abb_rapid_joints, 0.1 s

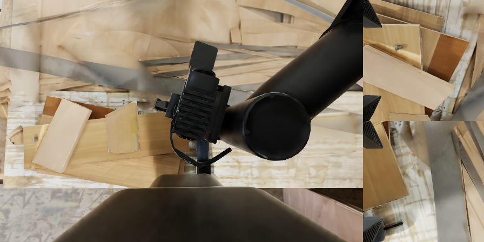R joints -80 -24 111 -149 -149 -55 -83, 188 14 133, 4 9 -100, -29 -95 -10, 103. L joints -31 122 -80 -95 84 35 -59, 92 570 151, 5 -51 -86, 9 -85 51, 103. Camera 146 14 561, 5 -2 -100, 0 -100 2
T_ROB_R: MoveAbsJ [-80.3,-23.8,110.6,-149.2,-149.4,-54.8,-83.1], vmax, fine, tool0;
T_ROB_R: g_MoveTo 103.0;
T_ROB_L: MoveAbsJ [-31.3,122.3,-79.6,-94.8,83.9,35.3,-58.9], vmax, fine, tool0;
T_ROB_L: g_MoveTo 103.0;

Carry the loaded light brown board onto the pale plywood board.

T_ROB_R: MoveAbsJ [-80.3,-23.8,110.7,-149.1,-149.4,-54.9,-83.3], vmax, fine, tool0;
T_ROB_R: g_MoveTo 102.9;
T_ROB_L: MoveAbsJ [-31.2,122.4,-79.5,-94.7,83.8,35.4,-58.6], vmax, fine, tool0;
T_ROB_L: g_MoveTo 102.7;
